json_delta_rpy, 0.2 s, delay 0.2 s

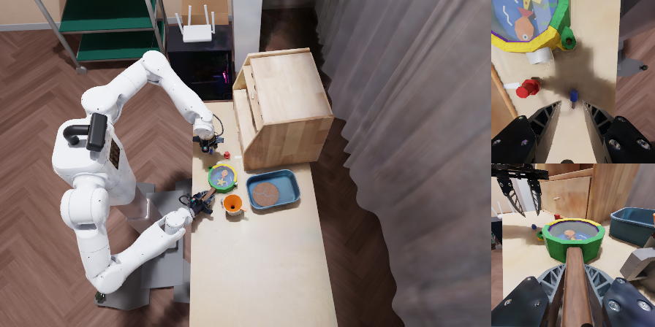R 365 -12 22, 57 71 -42, 78 -63 0, 24. L 377 227 63, 2 8 -100, -99 14 -1, 33. Camera 472 -586 1431, 5 46 -89, 100 -9 1

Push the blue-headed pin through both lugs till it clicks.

{"right": {"position": {"x": 0.0, "y": 0.1, "z": -2.8}, "rotation": {"roll": 0.0, "pitch": 0.2, "yaw": 0.1}, "grip": 0.00}, "left": {"position": {"x": 0.5, "y": 1.8, "z": -19.2}, "grip": 0.39}}
